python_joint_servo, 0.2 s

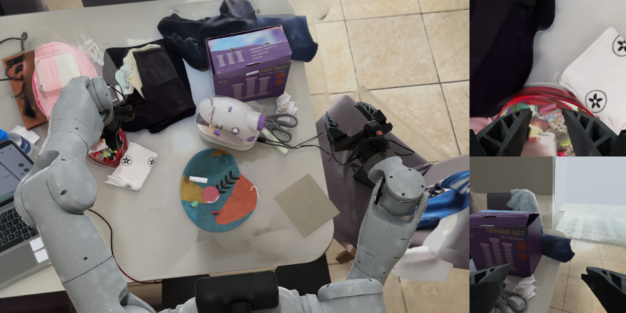R joints -93 -80 123 -127 1 49 48, 463 -305 216, 93 27 -26, 27 -96 -3, 79. L joints 160 69 -106 -55 -71 12 -56, 531 301 45, 0 -1 -100, -97 -24 1, 32. Camera 38 -6 1214, 32 -2 -95, -10 -99 -2
right.servo_j([-1.626, -1.394, 2.154, -2.215, 0.020, 0.855, 0.843])
right.gripper.move(0.079)
left.servo_j([2.788, 1.206, -1.852, -0.968, -1.236, 0.211, -0.970])
left.gripper.move(0.032)

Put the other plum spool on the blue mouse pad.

left.servo_j([2.801, 1.207, -1.854, -0.962, -1.237, 0.211, -0.959])
left.gripper.move(0.033)
